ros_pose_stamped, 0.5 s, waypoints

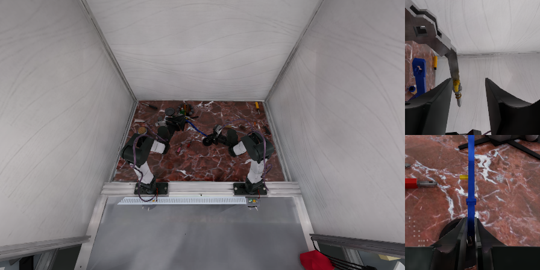R 345 -51 66, 50 85 -17, 86 -51 4, 8. L 414 123 189, 94 -35 7, -5 5 100, 36. Camera -178 4 964, 51 -1 -86, 0 -100 1
right_pose: {position: {x: 0.3454, y: -0.0505, z: 0.0665}, orientation: {x: -0.657, y: -0.392, z: -0.567, w: 0.305}}
right_gripper: {position: 0.0079}
left_pose: {position: {x: 0.4144, y: 0.1231, z: 0.1887}, orientation: {x: 0.555, y: 0.398, z: 0.409, w: 0.605}}
left_gripper: {position: 0.0360}

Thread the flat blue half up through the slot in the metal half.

right_pose: {position: {x: 0.3455, y: -0.0497, z: 0.0658}, orientation: {x: -0.656, y: -0.394, z: -0.566, w: 0.306}}
right_gripper: {position: 0.0000}
left_pose: {position: {x: 0.4324, y: 0.1152, z: 0.1727}, orientation: {x: 0.565, y: 0.407, z: 0.404, w: 0.594}}
left_gripper: {position: 0.0365}
